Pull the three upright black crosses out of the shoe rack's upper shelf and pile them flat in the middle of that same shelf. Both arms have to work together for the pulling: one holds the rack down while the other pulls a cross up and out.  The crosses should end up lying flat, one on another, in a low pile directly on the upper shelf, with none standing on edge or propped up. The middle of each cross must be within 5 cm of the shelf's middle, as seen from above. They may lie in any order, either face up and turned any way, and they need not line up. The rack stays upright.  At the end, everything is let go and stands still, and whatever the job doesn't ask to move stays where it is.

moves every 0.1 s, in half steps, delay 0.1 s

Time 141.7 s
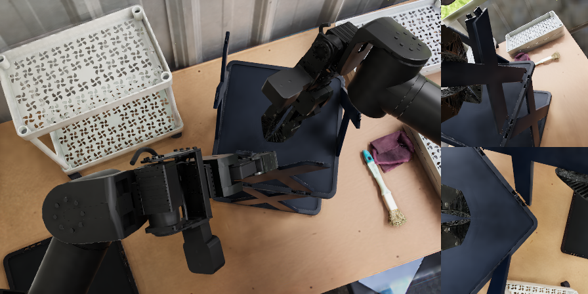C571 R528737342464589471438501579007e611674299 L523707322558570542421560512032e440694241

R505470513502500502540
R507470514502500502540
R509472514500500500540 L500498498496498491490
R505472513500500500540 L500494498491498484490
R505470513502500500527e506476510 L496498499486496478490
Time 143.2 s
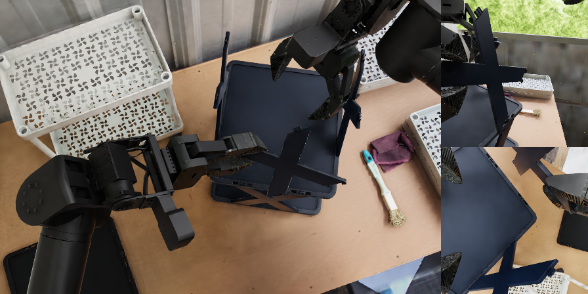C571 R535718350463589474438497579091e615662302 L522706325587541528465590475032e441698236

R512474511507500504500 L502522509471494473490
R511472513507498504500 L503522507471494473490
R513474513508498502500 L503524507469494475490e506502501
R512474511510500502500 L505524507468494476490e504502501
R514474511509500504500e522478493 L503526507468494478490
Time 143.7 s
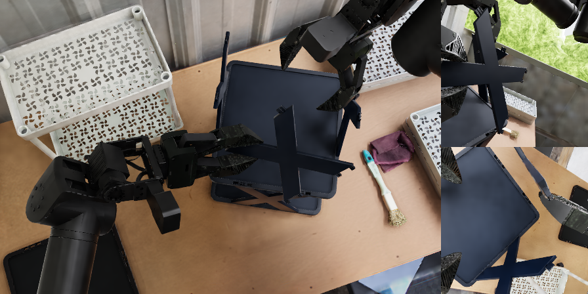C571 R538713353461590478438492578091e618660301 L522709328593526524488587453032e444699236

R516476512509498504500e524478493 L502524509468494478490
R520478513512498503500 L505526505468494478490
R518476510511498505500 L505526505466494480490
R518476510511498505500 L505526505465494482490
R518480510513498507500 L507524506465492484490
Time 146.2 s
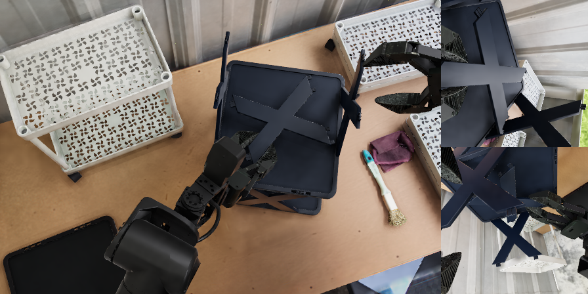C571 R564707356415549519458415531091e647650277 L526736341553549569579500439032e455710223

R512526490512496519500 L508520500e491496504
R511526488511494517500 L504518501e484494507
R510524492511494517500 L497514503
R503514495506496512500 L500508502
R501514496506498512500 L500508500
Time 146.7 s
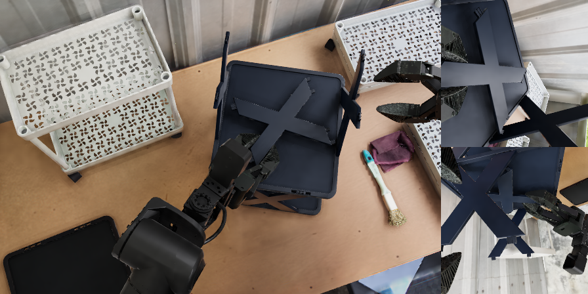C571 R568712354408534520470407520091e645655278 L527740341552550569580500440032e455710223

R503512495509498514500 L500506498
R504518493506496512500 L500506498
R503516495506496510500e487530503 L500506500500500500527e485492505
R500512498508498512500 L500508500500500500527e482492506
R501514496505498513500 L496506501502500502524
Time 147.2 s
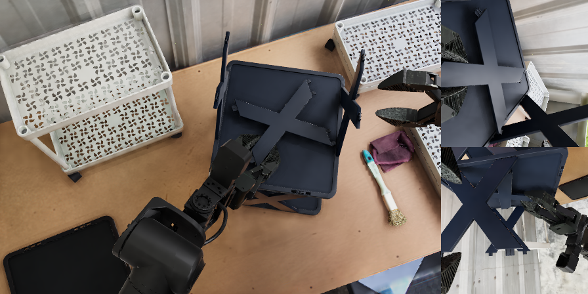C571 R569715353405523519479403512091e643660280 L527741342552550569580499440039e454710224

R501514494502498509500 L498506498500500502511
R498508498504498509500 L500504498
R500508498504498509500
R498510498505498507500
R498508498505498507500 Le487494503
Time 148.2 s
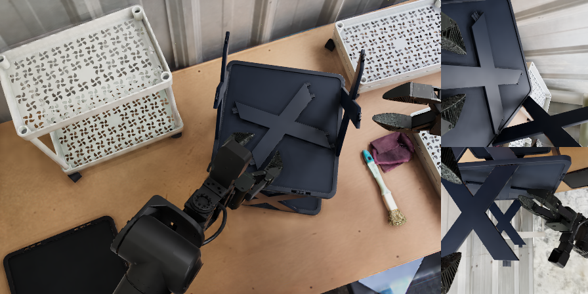C571 R571720352402508518493400503091e638667281 L527742342552550569580500440057e452709225

R498506500503498507500 L500506498
R498506502503498505500 L498508500
R498504502503498505500 L498510500
R496506499503500507500 L498512498e487494503
R496504499503500507500 L499514496e485492503
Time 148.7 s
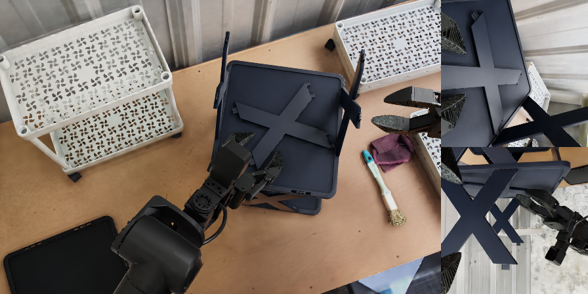C571 R571721352401503516498400501091e635670283 L527742342552549570580500440057e451709225

R497506497 L497514495
R498504500 L497514495
L497514495
L497514495
L497512495
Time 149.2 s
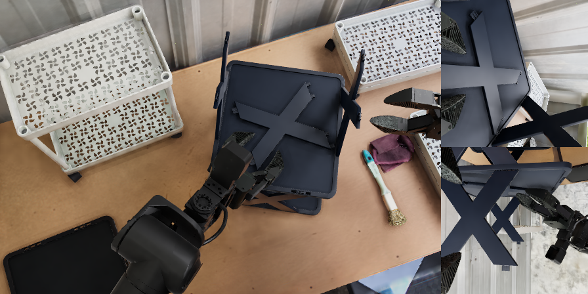C571 R571722352401501517499400500091e634671283 L528742342552549570580500440057e450708225

L497512495
L497512495
L497512495
L497512495
R494500501 L497518495
R487502501 L497524495
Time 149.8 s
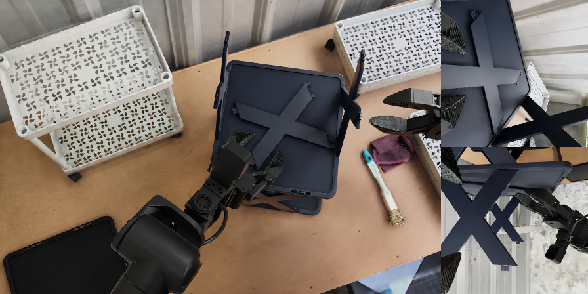C571 R571722351401500516500400500091e634671284 L528742342552549570580500440057e450708226

R480504500500498500500 L497524495
R478504499 L495522493
R473502502 L495522493
R472500504 L495522493
R481498502 L495522493
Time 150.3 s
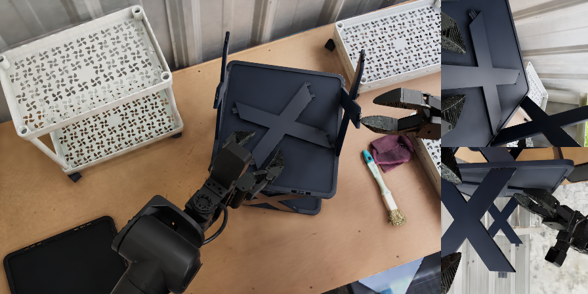C571 R566723352401501516499400500091e633673284 L528742343552548570580500440058e450708226

R484500500 L495522493
R483500502 L495522493
R485500501 L495522493e489494502
R487498501 L495522493e487494503
R487498501 L494522490
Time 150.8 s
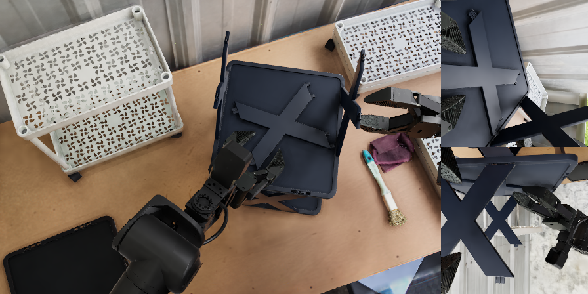C571 R562723353401500516500400500091e632673284 L528742343552548571580500440058e450707226

R488498499 L494522490
R490500500 L494522490
R490500500 L494522490
R492500500 L494522490
R496500501500498500460 L494522490
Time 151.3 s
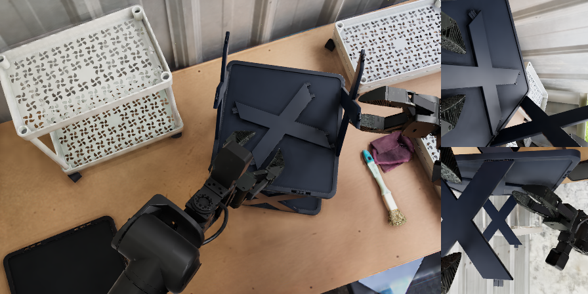C571 R560723353401500516500400500091e632674284 L528742343552548571580501440058e449707226

R498500500500498500460 L494522490
R498498502500500500460 L494522490
R498504498500500498460 L494522490
R499504496500500500460 L494522490
R498504498500498500460 L494522490
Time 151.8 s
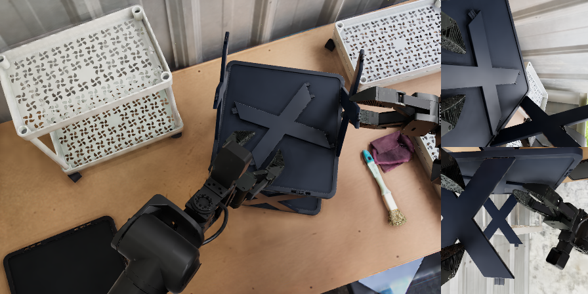C571 R559722353401500516500400500069e632674285 L528742343552548571580500440058e449707226

R498504498500498500460 L494522492
R498500498 L494522492
R498498498 L494522490
R498494498 L494522490
R498490498 L494522490
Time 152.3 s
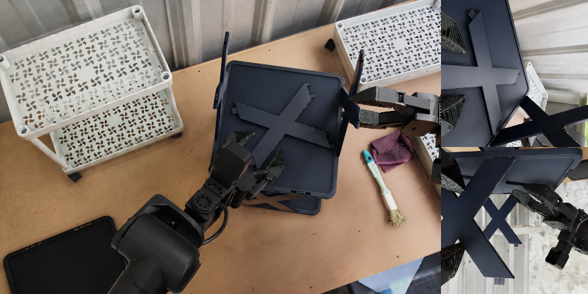C571 R559722353401500515500400500069e632674285 L528742343552548571580500440058e449707226

R498488498 L494522490
R498486498 L494522492
R498482500 L494522492
R498478500 L494522492
R498476502 L494522492e489494502
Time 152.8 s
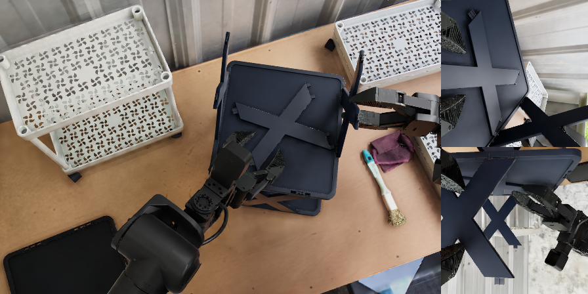C571 R560722353401502515498400500069e633673284 L528742343552548570580500440058e449707226

R498474502 L494524492e487494501
R499472504 L494524492
R499468504 L494524492
R497468505 L492524492
R501484504 L492522492
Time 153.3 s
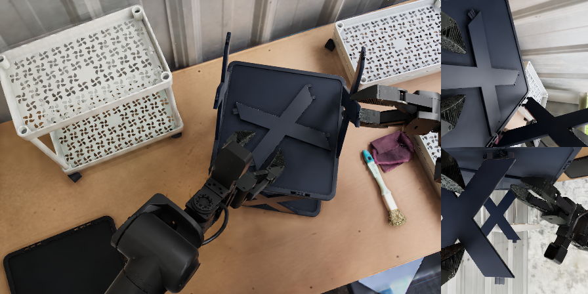C571 R559719352401500514500400500069e634672284 L528742343553548570580500440058e448706227

R503488503 L492522492
R503490503 L492522492
R503494503 L492522492
R502494502 L492522492
R503494503 L492522492
R503494505 L492522492
R503494505 L492522492
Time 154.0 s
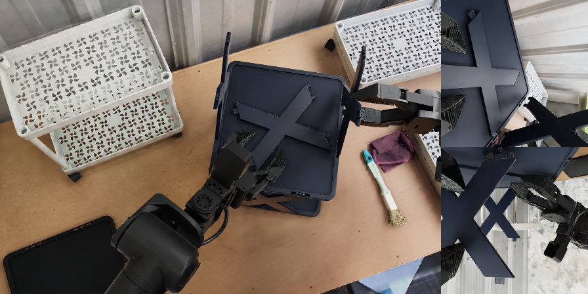C571 R559718352401500514500400500069e634671283 L528742343553548570580500440058e448706227

R502496502 L492522492
L492522492
L492522492
L492522492
L492522492
L492516492
L491510494
L491502496
L490494498
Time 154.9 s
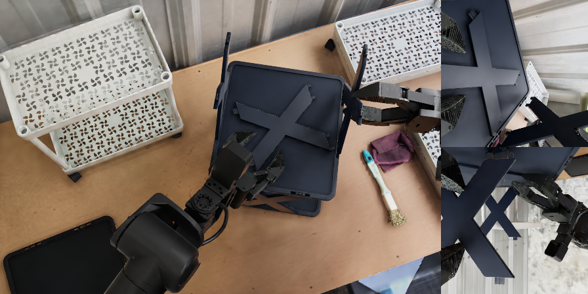C571 R559717353401500515500400500069e635671283 L528742342552549570580500440058e447706227

L490484500498496498506
L491476502499494494506
R498494502 L495466505501490486505
R495490503 L497462505502486482500
R498494502 L500472502501490486500
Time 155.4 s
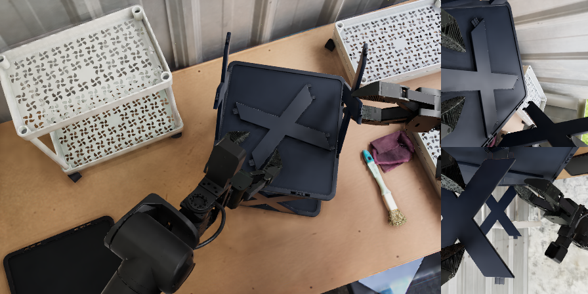C571 R559716353401500515500400500069e635671283 L526739342551548572583495444063e448707225

R492490500498500491490 L500468502500488482500
R485484501497498485490 L495458505500482473500
R482484498499496477490 L495456503499482469500
R478494499498494471490 L494462501498482471500
R476498497497494469490 L491462502498482471500
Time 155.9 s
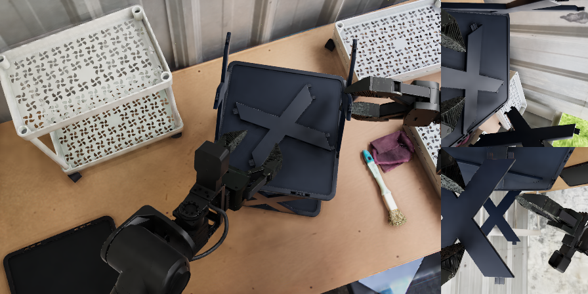C571 R556714353402513513487401502069e637667283 L525732342550540577587478456063e451710219

R474504498497494469490 L494462501497482469500e514510474
R477512495499492469490 L489464502495482468500e511508478
R477512495499492469490 L487466501494484470500
R477512495498492471490 L485466503494484470500
R477514495500492471490 L487464503493484468500
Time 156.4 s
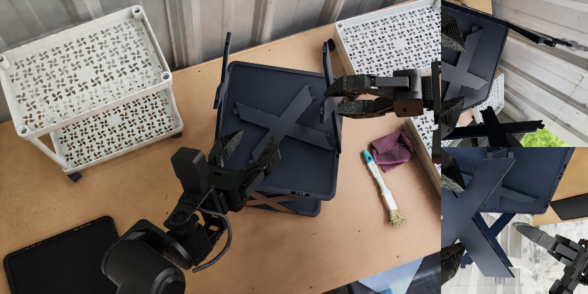C571 R550718352409541508459409503069e638663285 L523725342548532582583453470063e455713213

R477518495500492471490 L485466503491486467500
R475516494500492473490 L483466502491486467500e502502490
R477516495500490473490 L481466504491488469500e493498494
R477518495500490471490 L481472502488490473500
R474516496502490472490 L480470506488490473500
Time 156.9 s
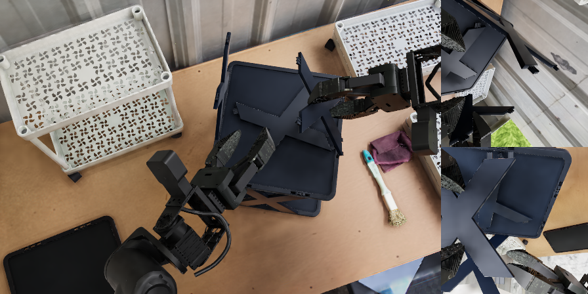C571 R546723351423564502436423500069e634662289 L520719341547527584569430484063e458715209

R474518496502490472490 L482468506486490470500
R477518495502490472490 L480470506484492472500e486496507
R477518495502488472490 L478470505483492474500e475492511
R476518497503488470490e454508531 L476474507484494478500
R476518499503488470490 L480472506483496476500
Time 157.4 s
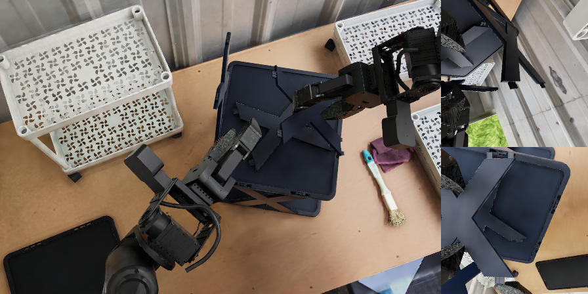C571 R542729350443582497418443493068e626662295 L516714342548528583550413500063e458714210

R474518498503488470490 L475472509481494477500
R478520499503488468490 L477470511480494479500e478490524
R476520499506488466490 L479470512480496481500e467486527
R478520499506488464490 L477476509479498485500
R478520499506486464490 L479476510477498483500
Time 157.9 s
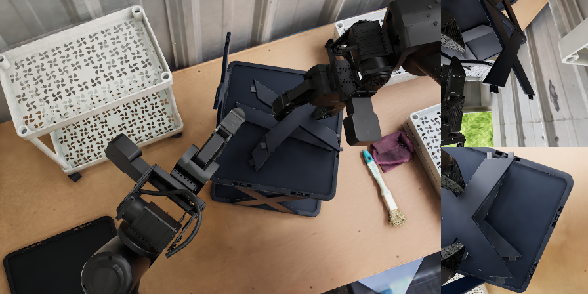C571 R538735349471595495406470484068e614663302 L512709342552535578533408520063e455713215

R479520501508486465490 L477474513477496483500
R481518502507490471490 L476474515474496486500e473480539
R485516501506490475490 L478474514474496488500e466476542
R491514502506494483490 L477478513473498492500
R491512502505496489490 L481480512474500490500
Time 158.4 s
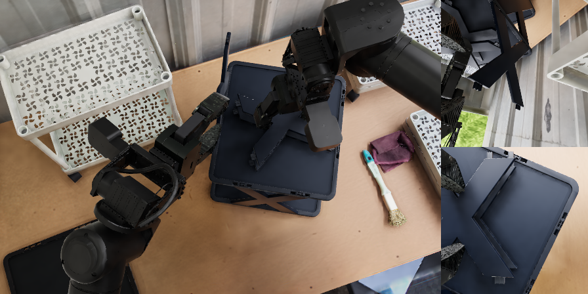C571 R536739349495600498403495475068e600663307 L508706344555545570521411540063e451709222

R498512502501498494490 L480478516473498492500
R496512501 L478480516473496494500e473466549
R500510502 L482480516475496494500e463460545
R500510500 L480490514476498499500
R500510498500500498520 L487492511480500500500
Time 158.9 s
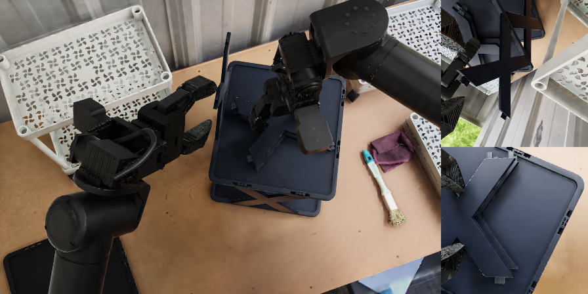C571 R534742350499600500404499473068e597663308 L503704346558559556514425564063e447702234

R500508498500500498520 L489490512482498498500e474464533
R500506498500498498518 L494492509484498498500e465462527
R500506500500498500510 L488496508487498501500
R500508500 L492498506489500502500
R502508500 L494498507490500500500e478470518
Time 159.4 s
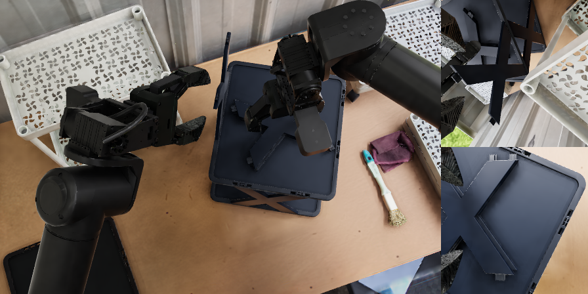C571 R534743350499600500404500473086e597664308 L500704348558566548513435575063e442695240

R500510498 L501496506494500499500e472470514
R500512498 L493498505495498503500
R500512500
R500512500 L500496500
R500508498 Le483484504
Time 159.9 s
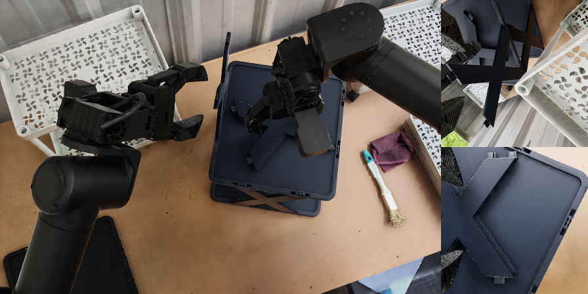C571 R534745350499600500404499473086e596664308 L499704349557569545513439578063e439691243

R502508498 L500498500498500500500e481480504
R502510498 L496498501
R502512498 L500498502
R500514498 L500502502496500499500
R500510500
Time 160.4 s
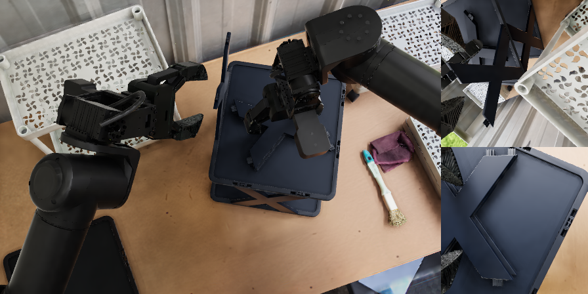C571 R534747350499600500404499473086e596665307 L499704349557569544513440579063e437689243

R502510498 L502498500
R502512498 L502500500
R502512498
R502510498 Le491490502
R504508499 Le491490502
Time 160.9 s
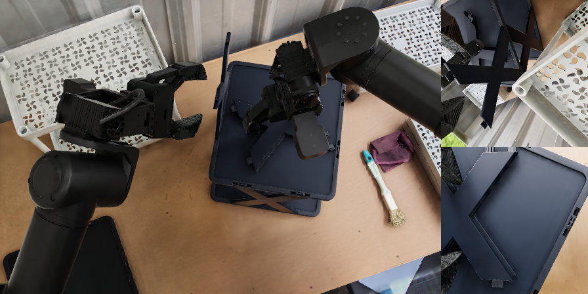C571 R533748350499600500404499473088e595665307 L499705349558569543513440579063e437688244

R504508499
R504508499
R504508499
R504508499
R504508499
R504506499
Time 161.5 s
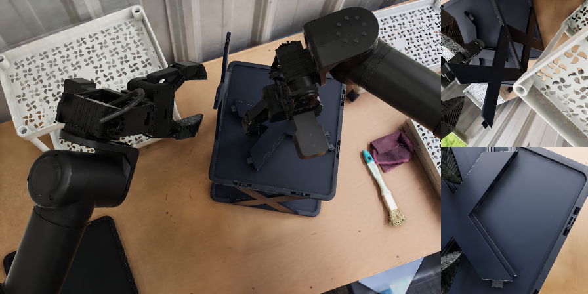C571 R533748350499600500404499473089e595665307 L499704350558569543513440579063e436688244

R504508499 L503504503
R504510499 L507508506
R504510499 L510512508
R505510497 L514514509
R505510497 L514516509500502500500
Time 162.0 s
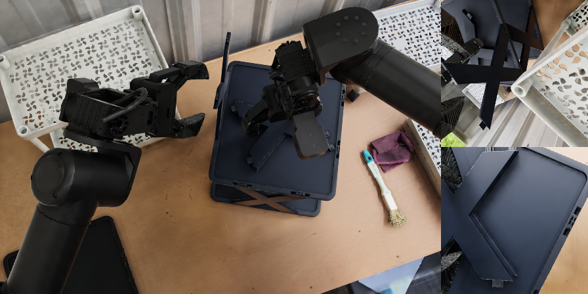C571 R533748350499600500404499473090e595666307 L500706351558569543512440579063e436688245

R505510497 L516516510
R507508497 L516516510
R507508497 L518516510
R505510497 L513512507
R505510497 L511512507
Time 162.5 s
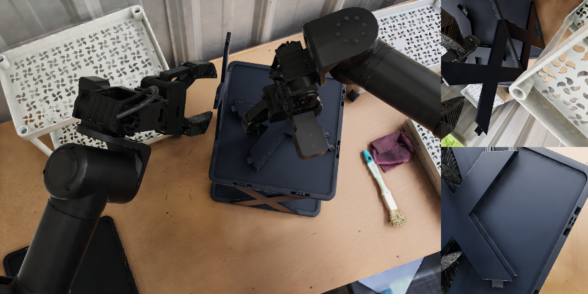C571 R533748350499600500404499473090e595666307 L503710353558569543513441579063e439688246

R505508497 L511512507
R507508497 L511512507
R505510497 L511508505
R505510497 L507506504
R505508497 L507506504
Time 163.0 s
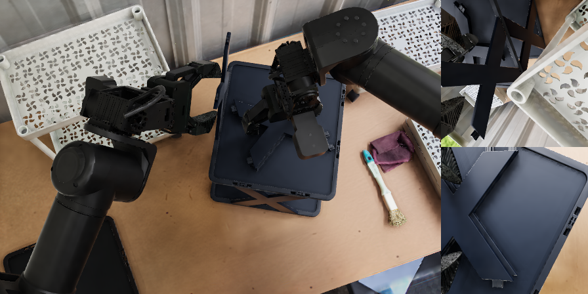C571 R533748350499600500404499473090e595666307 L505712354558569543513441579063e440688247

R507508497 L505506503
R505510497 L507504504
R505510497 L505502503500502500460
R505508497 L504500501500502500460
R507508497 L502500500500502500460
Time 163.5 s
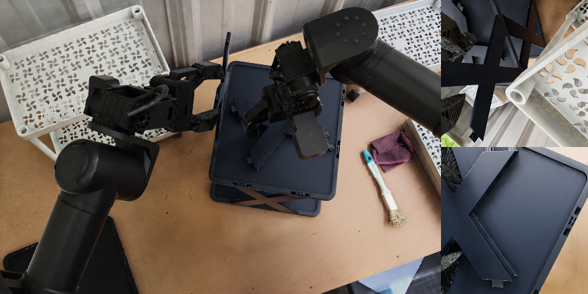C571 R533748350499600500404499473090e595666307 L506713355558570543513441579047e441688248

R505510497 L502500498500502500462
R505510497 L502500498500500500469
R505508497 L502500498500500500469
R507508497 L502500498500500500469
R507510497 L502496500
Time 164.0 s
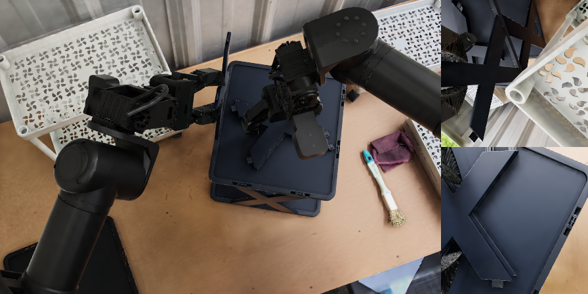C571 R533748350499600500404499473090e595666307 L506713355558570542513441579032e441688248

R505510497 L502494500
R505508497 L502490498
R507508497 L502488498
R507510497 L502486500
R507510497 L502482500
R507508497 L504480501
R507508497 L504478501
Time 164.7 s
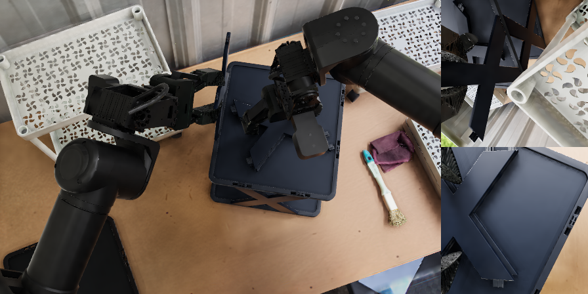C571 R533748350499600500404499473090e595666307 L506713355557570542513442580032e441688248

R507510497 L503478503e492488506
R507510497 L500484502e493488505
R507510497 L493490503
R507510497 L496490501
R507510497 L496490501
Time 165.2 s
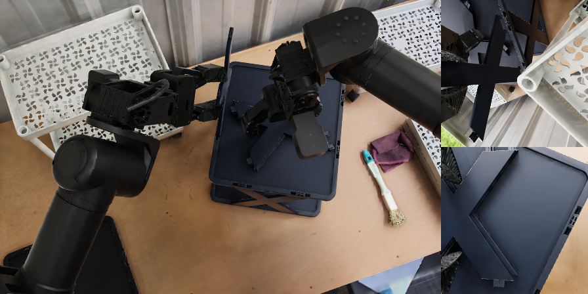C571 R533748350499600500404499473090e595666307 L507709355558570542514441579032e440686249

R507508497 L496490501
R507508497 L495492503
R507510497 L495494503
R507510497 L495496503
R507510497 L495498503
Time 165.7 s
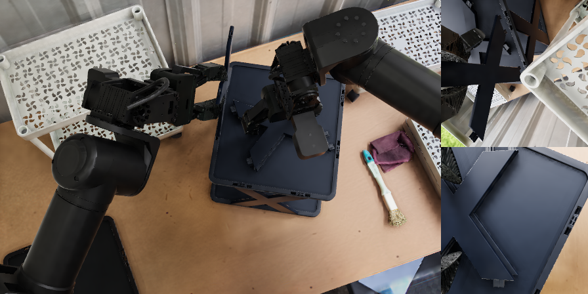C571 R533748350499600500404499473090e595666307 L507708355558570542514441579032e440686249

R507510497 L495498503
R507508497 L495498503
R507508497 L495498503
R507510497
R507510497
R507510497
R507510497
R507502497
R509496498
R509490498
